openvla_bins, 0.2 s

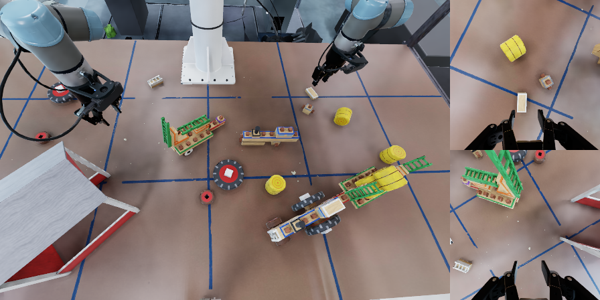R -373 -110 615, -5 42 91, -46 79 -39, 55. L 423 -306 834, -5 42 90, -90 38 -23, 55. Camera 700, 5 -42 -90

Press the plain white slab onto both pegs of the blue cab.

128 128 128 128 128 128 161 128 129 131 128 128 128 161
